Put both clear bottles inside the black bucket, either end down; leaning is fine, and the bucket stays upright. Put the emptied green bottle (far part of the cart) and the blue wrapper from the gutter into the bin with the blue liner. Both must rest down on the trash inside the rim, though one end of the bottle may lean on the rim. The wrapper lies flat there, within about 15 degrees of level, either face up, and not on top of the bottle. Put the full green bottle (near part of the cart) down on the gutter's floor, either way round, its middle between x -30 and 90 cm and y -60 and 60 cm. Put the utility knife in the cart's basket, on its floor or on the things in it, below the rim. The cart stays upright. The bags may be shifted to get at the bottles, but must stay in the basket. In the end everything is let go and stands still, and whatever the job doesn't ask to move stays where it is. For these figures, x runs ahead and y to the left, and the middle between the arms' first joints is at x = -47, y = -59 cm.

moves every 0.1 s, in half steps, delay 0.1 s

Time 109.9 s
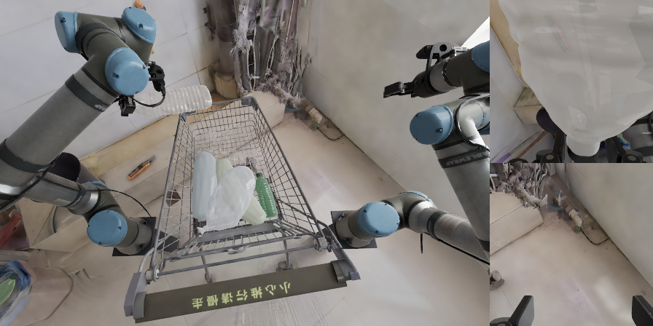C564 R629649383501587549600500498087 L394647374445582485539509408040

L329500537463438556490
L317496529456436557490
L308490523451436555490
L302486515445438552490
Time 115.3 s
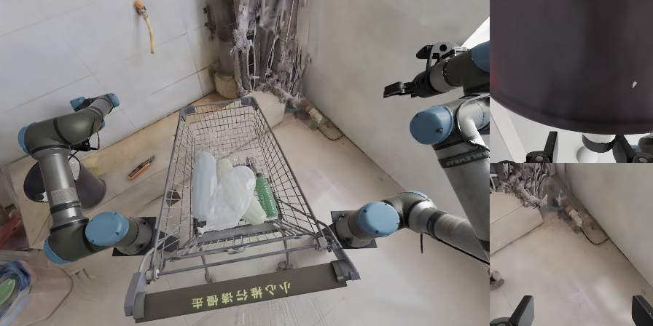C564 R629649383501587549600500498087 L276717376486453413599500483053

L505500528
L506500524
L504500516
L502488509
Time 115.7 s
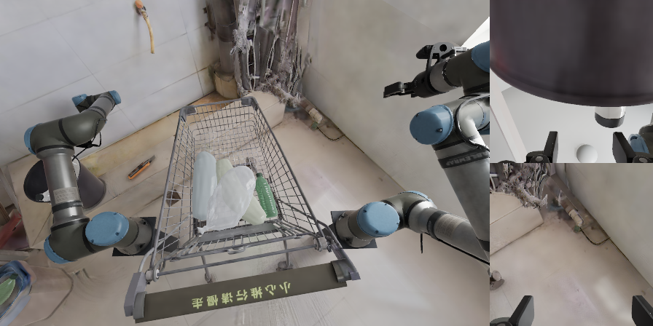C564 R629649383501587549600500498087 L277717380486453413599500483053

L500476506
L502466507
L502464509
L502464509
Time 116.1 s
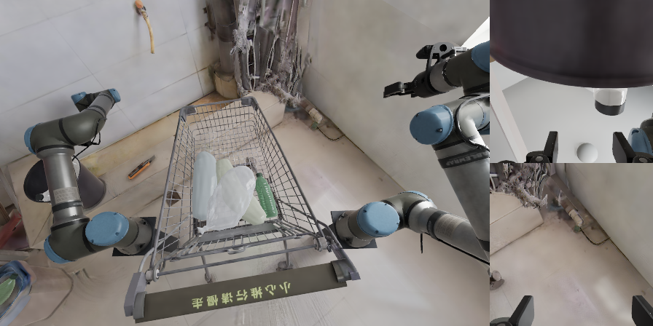C564 R629649383501587549600500498087 L277714381485452413599500483053

L502464509
L503474505
L501486502
L502496500
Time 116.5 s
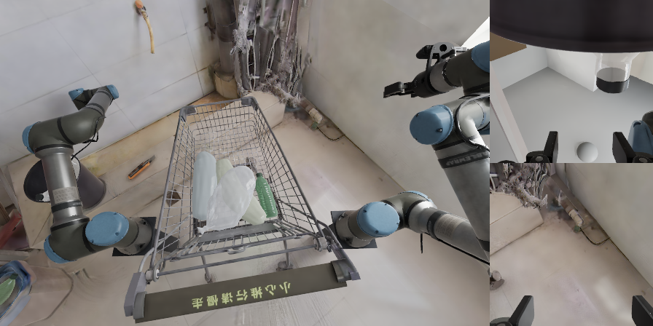C564 R629649383501587549600500498087 L278709382485453413599500483053

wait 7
L519494507505500503500
L572478527517504515500
L648460551534506529500
L726446569554508541500
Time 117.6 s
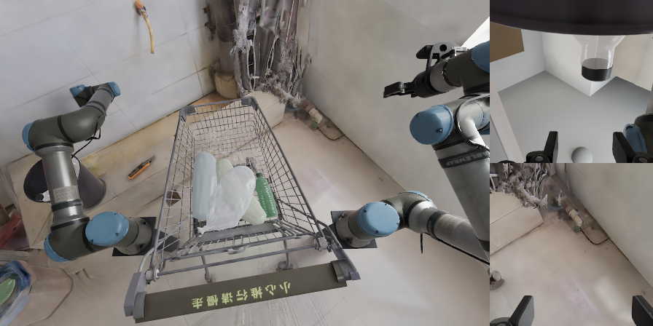C564 R629649383501587549600500498087 L285706385487458410598506483053

L786442569570506543500
L700462543549504527500
L725464533556502523500
L764466527566500517500
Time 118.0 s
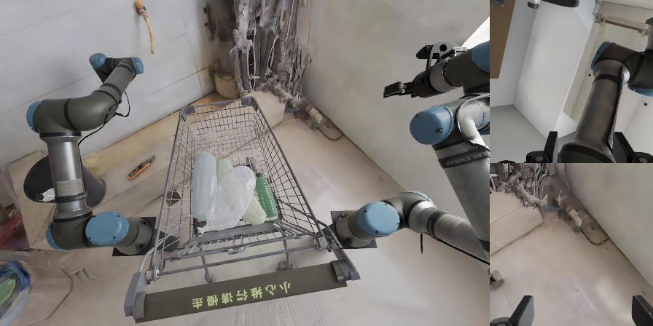C564 R629649383501587549600500498087 L327698396490489401593533487053

L738466522559500513500
L734464506555498502500
L754456493558496492500
L725458492551498493500
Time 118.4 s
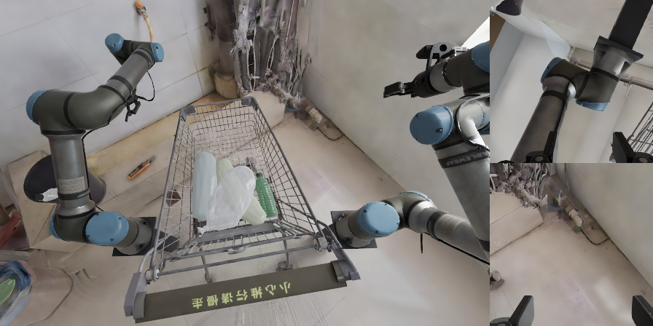C564 R629649383501587549600500498087 L378690399491531405591540504053

L701454480543496486500
L687452470538498481500
L722436454543498476500
L635454465525498482500
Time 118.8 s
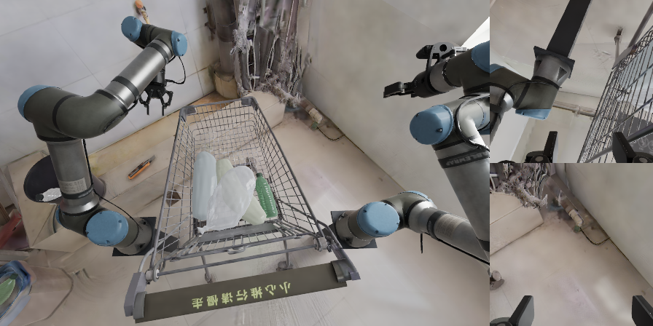C564 R629649383501587549600500498087 L411682395496553415595529514053

L558480482510498492500
L513496497
hold
hold
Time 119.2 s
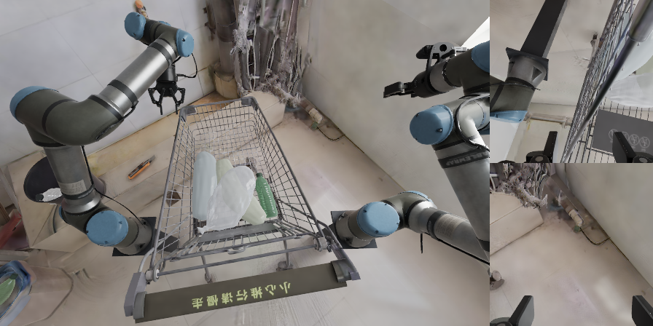C564 R629649383501587549600500498087 L423678391500560420596522517053

hold
L506504501
L522514504506500500500
L546528508515500498500
L570540510522500495500
L593546509527500490500
L612548508530500487500
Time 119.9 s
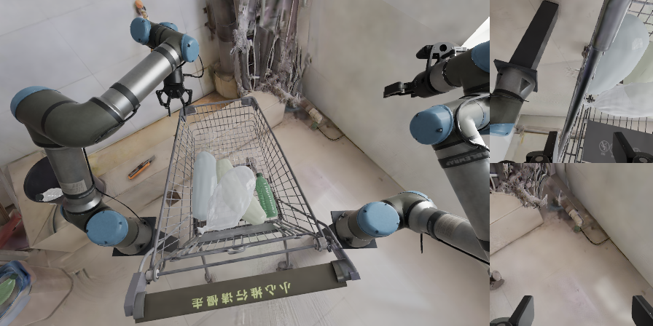C564 R629649383501587549600500498087 L432683393502567426596519519053

L625548505531498483500
L634542499532498481500
L638534492532498479500
L638524484531498477500
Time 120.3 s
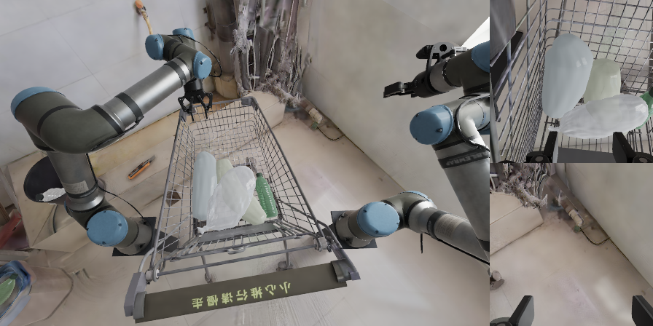C564 R629649383501587549600500498087 L455692394510580441597504522053

L634516479527498476500
L623508472522498477500
L607502468518500478500
L589496469513500481500
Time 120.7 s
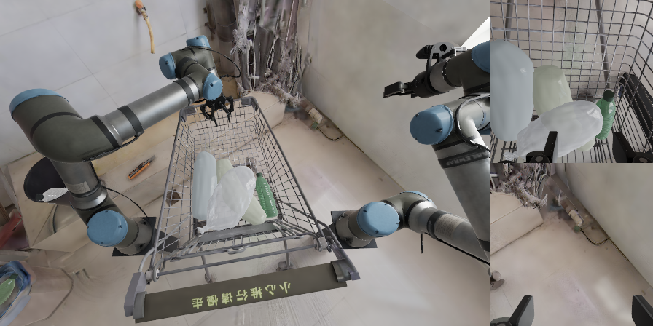C564 R629649383501587549600500498087 L481695389524587456596484523053

L565496473510500484500
L542496482507500489500
L517498492
L504498499
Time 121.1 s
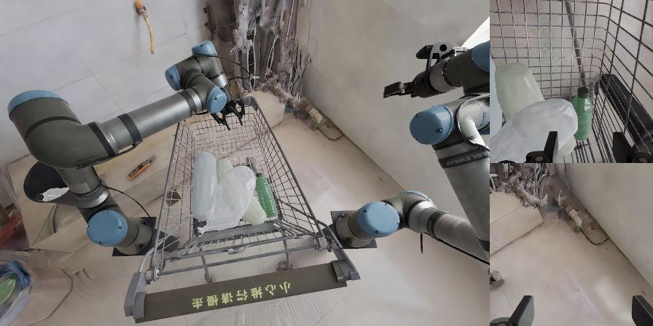C564 R629649383501587549600500498087 L490694386531587461595476521053

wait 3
L507508498
L522532495497500495500
L542568488495500488500
L560602476490502483500
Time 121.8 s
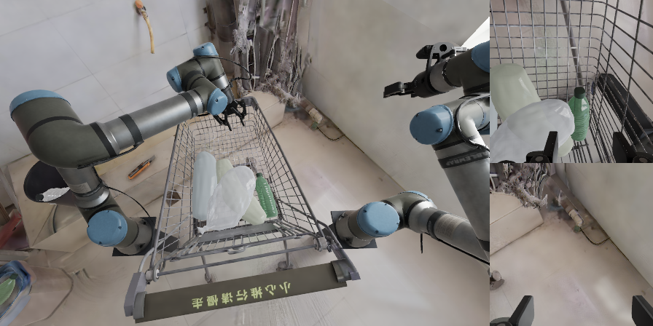C564 R629649383501587549600500498087 L493698385534585460594473521053

L569624464489504479500
L568636451488506476500
L559642439486506474500
L547636430486506476500
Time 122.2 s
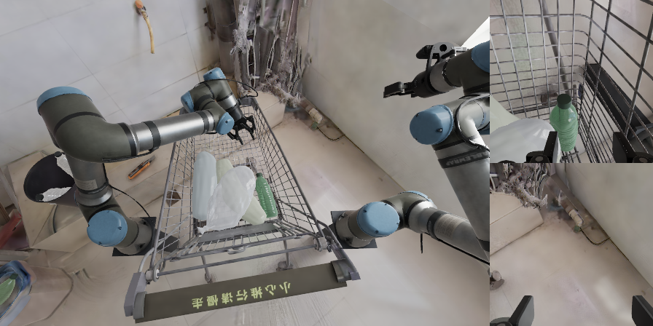C564 R629649383501587549600500498087 L505721377544576453590461521053

L532624424486506476500
L518606422487506478500
L506586427488506481500
L499564440491504485500
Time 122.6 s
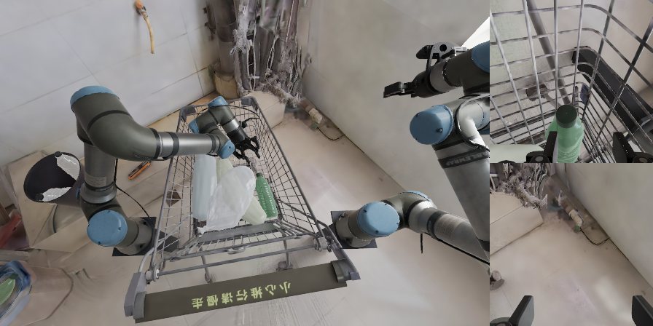C564 R629649383501587549600500498087 L509739366552566446584451521053

L497540462494504492500
L497520481
L500506494
hold
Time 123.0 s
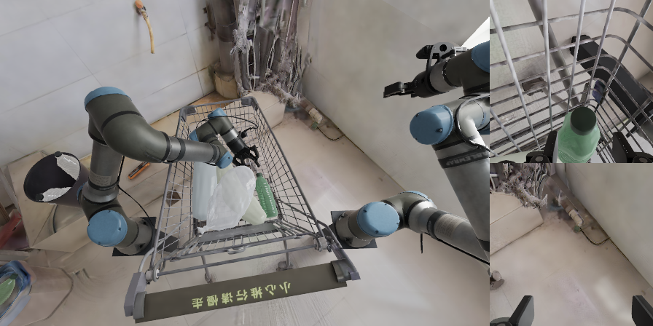C564 R629649383501587549600500498087 L509745359554561443582447521053

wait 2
L506510491
L512518485501500502500
L517524482503502503500
L514518487
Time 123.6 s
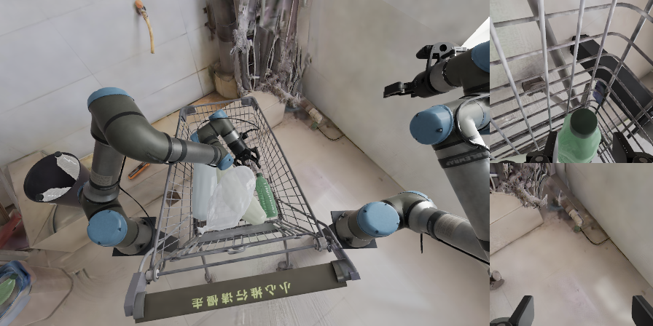C564 R629649383501587549600500498087 L510747358554562443582447521053

L514516487
L516516486
L514518485501500502500
L514520485
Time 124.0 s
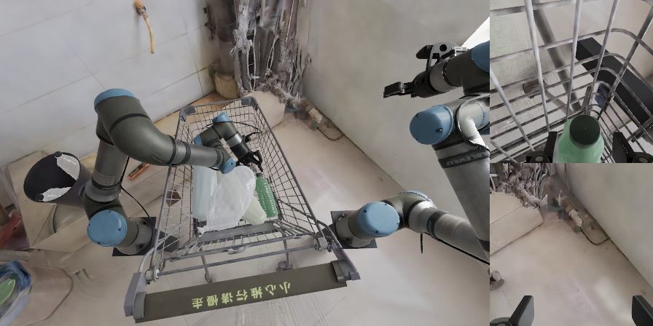C564 R629649383501587549600500498087 L513750355553563443583448520053

L515520483
L514518487
L506510493
L500504498
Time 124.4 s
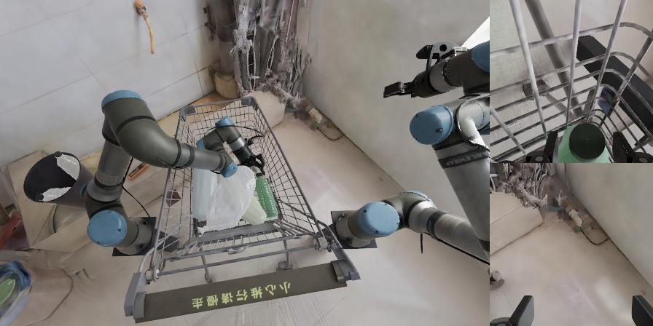C564 R629649383501587549600500498087 L515753352552564443584449520053

L500502500500500500460
L500502500500500500460
L500502500500500500460
L500502500500500500460
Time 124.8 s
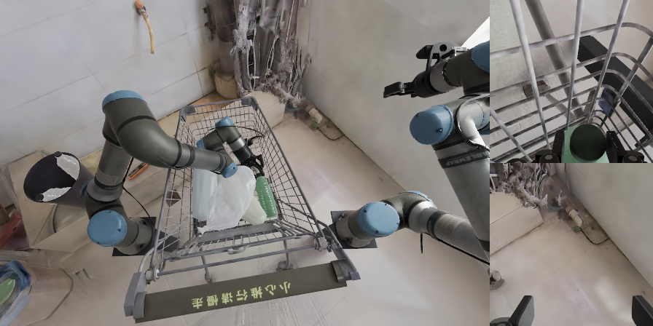C564 R629649383501587549600500498087 L515753352552564443583449520041

L500502500500500500460
L500502500500500500460
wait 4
L495500511503498503490
L490498524507496506490
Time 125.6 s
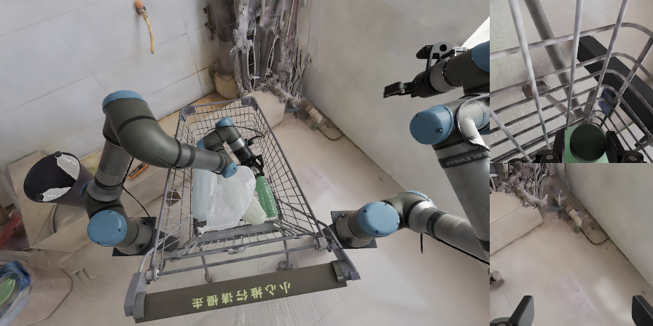C564 R629649383501587549600500498087 L515753352553563443583448519040

L485498533511494507490
L487498536511494507490
L489498528509494504490
L489498528507494506490
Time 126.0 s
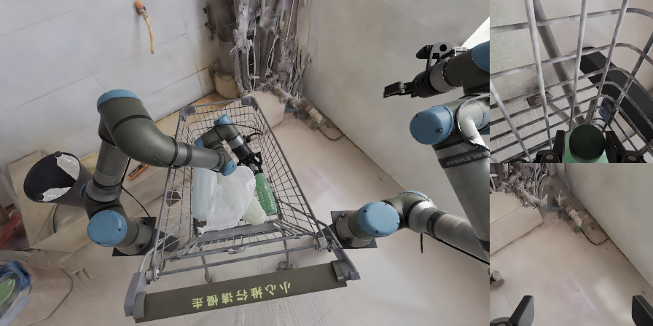C564 R629649383501587549600500498087 L513753358552569449585451519040

L486496529509494504490
L485496535511494507490
L485496535511494507490
L485496535511494507490
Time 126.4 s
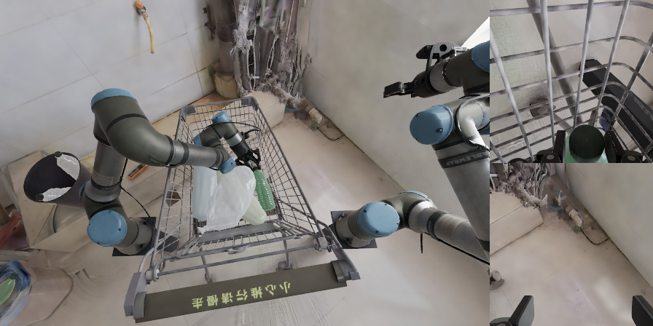C564 R629649383501587549600500498087 L511753362551573454586452519039

L487496534511494507490
L487494534511494505490
L486496531509492506490
L485494533511492505490
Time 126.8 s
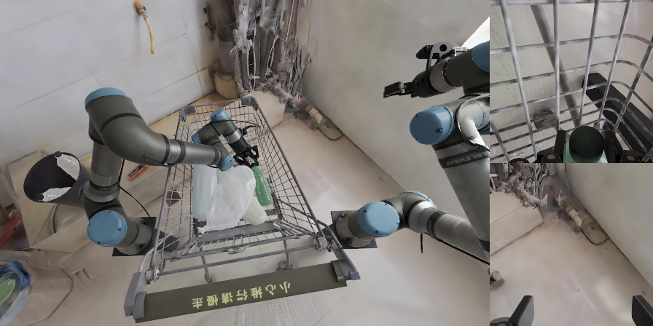C564 R629649383501587549600500498087 L509752368550577460587454519038

L485496533511492507490
L485496533513492507490
L485496533511492507490
L485494535513492507490
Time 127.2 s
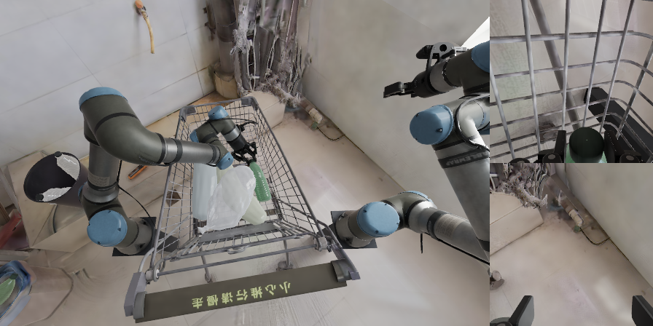C564 R629649383501587549600500498087 L506752374548582469588457521037

L489494526509494504490
L487494526509494504490
L487494526509494504490
L483494533513492507490
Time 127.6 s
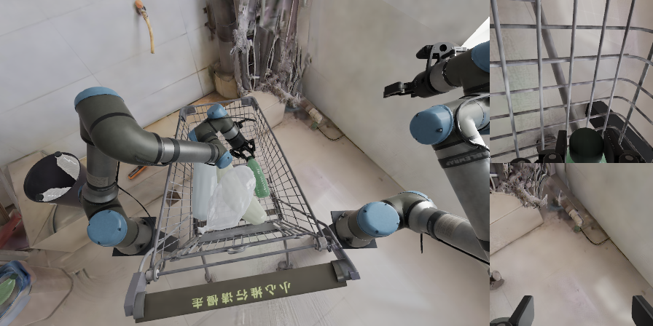C564 R629649383501587549600500498087 L504751379546585476588458521037

L485494533513492507490
L485494533513490507490
L487496528511492507490
L486494529513492507490
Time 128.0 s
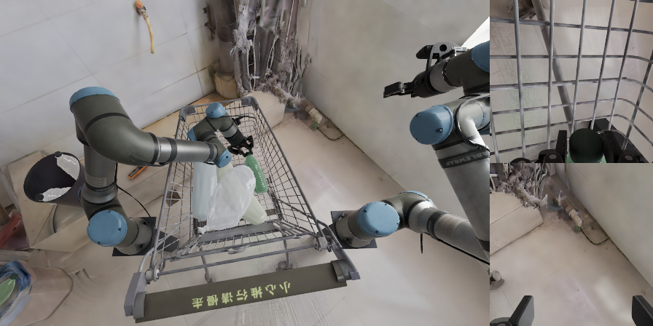C564 R629649383501587549600500498087 L502751384543589484589461523036

L485494527513492507490
L484494531514490508490
L484494531514490508490
L484494531514490508490
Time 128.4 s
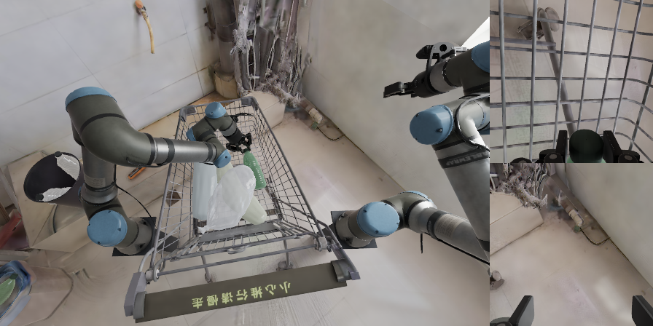C564 R629649383501587549600500498087 L499750390539592494590463525036

L484494531514490508490
L484494531514488508490
L484494531516488508490
L482494530516488508490
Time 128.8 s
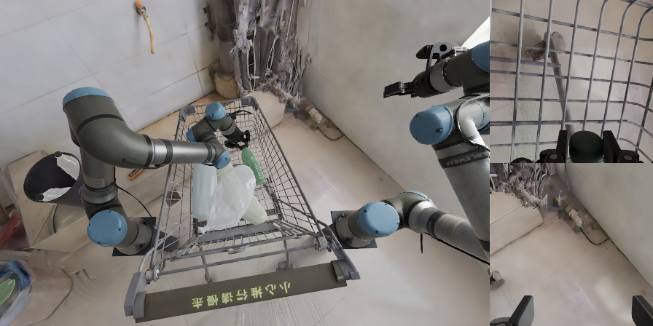C564 R629649383501587549600500498087 L496750395535594504590465527035

L486496523513492505490
L485496525513492505490
L485494525513490507490
L482494530514488508490
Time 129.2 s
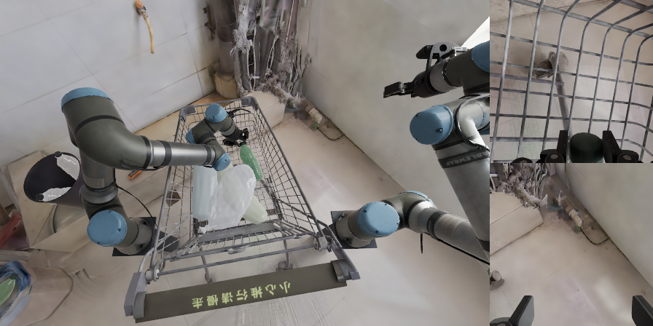C564 R629649383501587549600500498087 L494749399531594514590467529034

L482494528514488508490
L488494524511492505490
L489494520511492507490
L489496518509494504490
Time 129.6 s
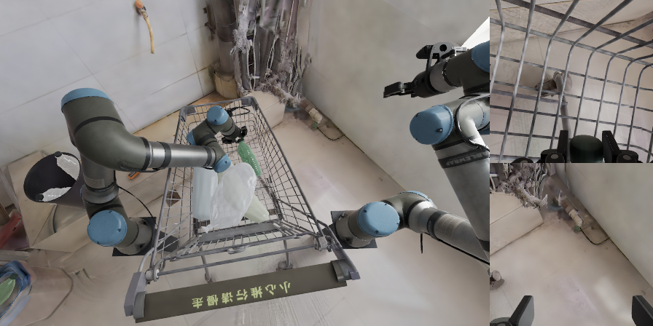C564 R629649383501587549600500498087 L491749404525594524589469533034

L489494520511492505490
L492494516509494504490
L496496509505496503490
L499496504
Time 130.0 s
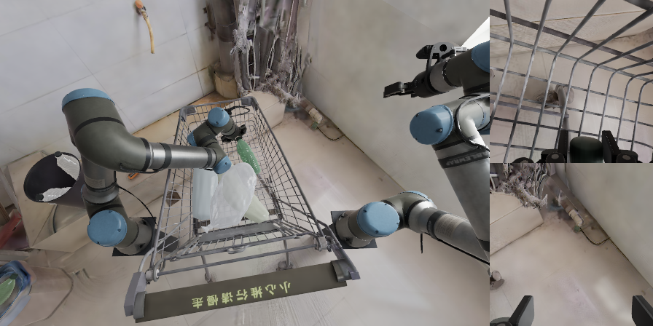C564 R629649383501587549600500498087 L489748407520593530589470534033

L500498502500500500540
L500498502500500500540
L500498502500500500540
L500496500500500498540
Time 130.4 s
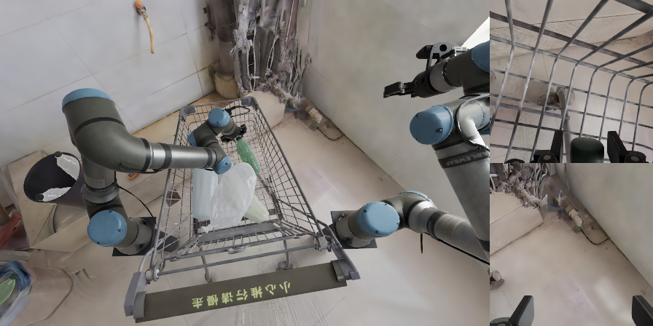C564 R629649383501587549600500498087 L489748407520593530589470534056

L500498500500500498527
L500498500500500500514
hold
hold
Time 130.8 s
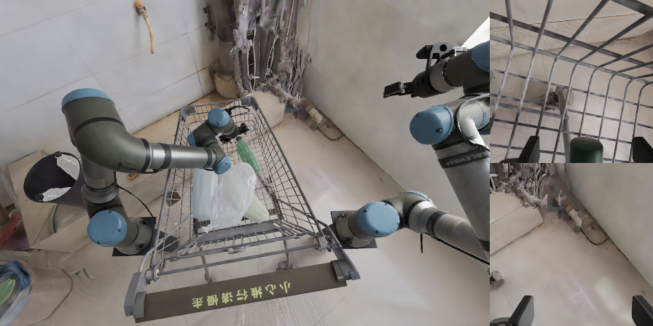C564 R629649383501587549600500498087 L489748407521593530589469534083

hold
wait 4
L500488500
L500476500
L502466500
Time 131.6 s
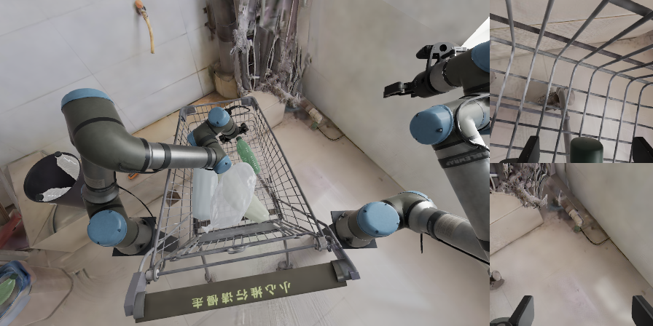C564 R629649383501587549600500498087 L489747407520593530589470534083

L502464500
L502468500
L502480500
L503492503
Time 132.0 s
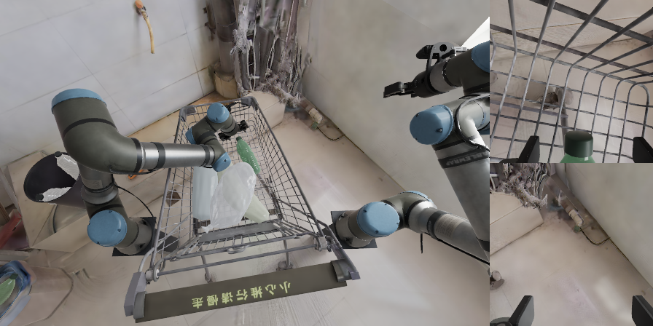C564 R629649383501587549600500498087 L489741407520593530589470534083

hold
hold
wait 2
L522484446492498498500
L553454344478496496500
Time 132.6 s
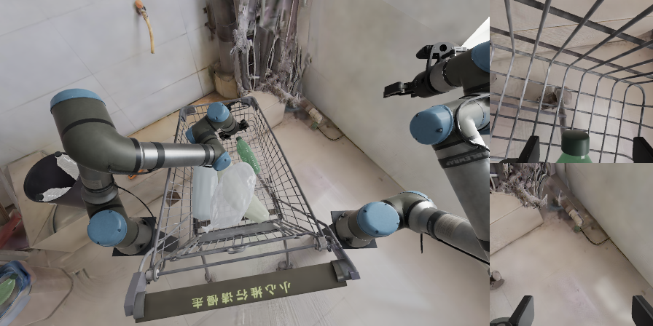C564 R629649383501587549600500498087 L489741407520593530589470534083

L560440299474494495500
L537460365482496497500
L509488459
hold
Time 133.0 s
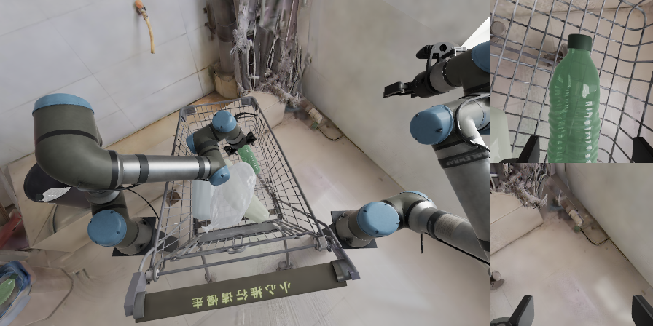C564 R629649383501587549600500498087 L497733381521596519587473540083

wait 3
L502512500499502504500
L503524503498502508500
L503534503496502509500
L503534505496502509500
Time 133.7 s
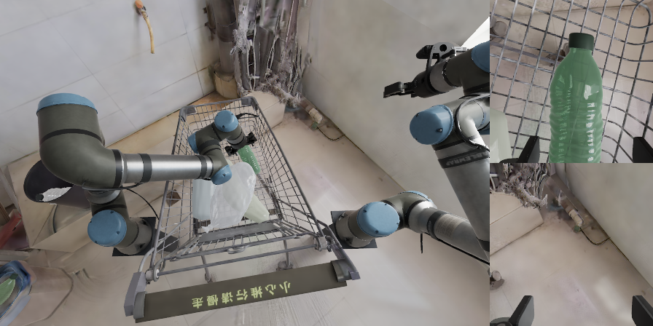C564 R629649383501587549600500498087 L498736381518597517589476540083

L501526502496502507500
L503526505498502508500
L503528503498502508500
L505534505496502509500
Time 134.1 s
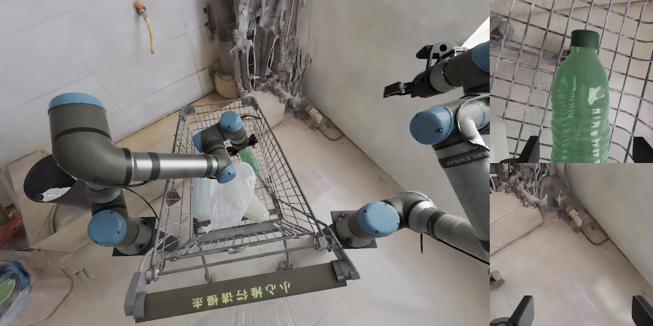C564 R629649383501587549600500498087 L498740382515598515590480539083

L503534503496502509500
L501526502497500505500
L501528502
L503528505500500502500
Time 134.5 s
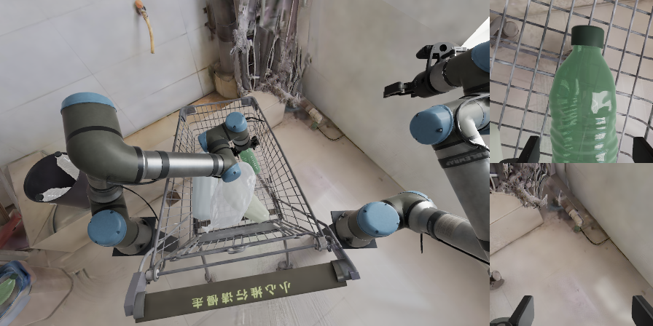C564 R629649383501587549600500498087 L499746382510599513591485539083

L501532504
L503532505
L503532505
L501532502
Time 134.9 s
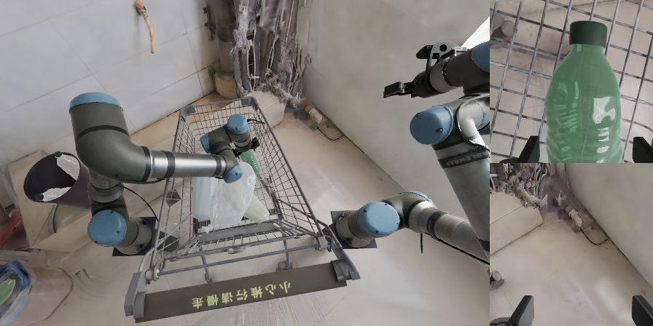C564 R629649383501587549600500498087 L499752383510599513591486539083

L500518502
L498508500
L498504500500500500460
L498504500500500500460
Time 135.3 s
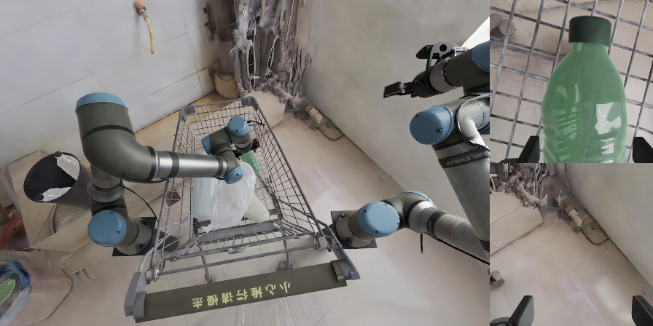C564 R629649383501587549600500498087 L500753383510599513591486539082

L498502500500500500460
L498502500500500502460
L498502500500500502460
L498502500500500502460
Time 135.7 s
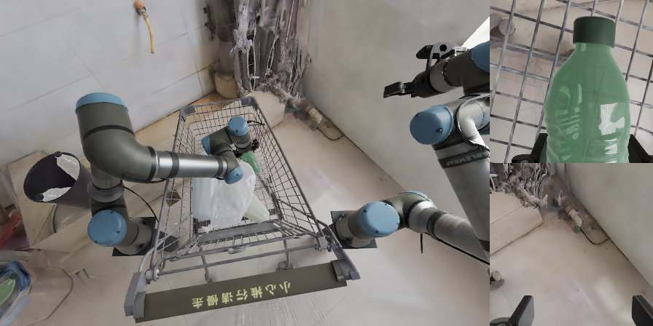C564 R629649383501587549600500498087 L500753383509599513591486539069

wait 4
L496496509
L492488516
L488480524
L492474525
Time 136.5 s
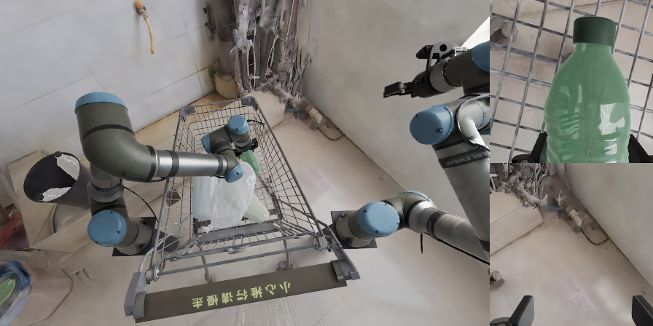C564 R629649383501587549600500498087 L498753386508599513591487539069

L494468523
L495468519
L496464515
L497464514
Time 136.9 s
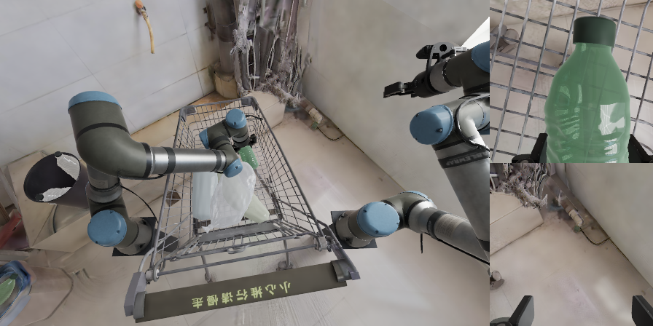C564 R629649383501587549600500498087 L497749389508599513591487539069

L498462514
L498464516
L498468514
L498480508
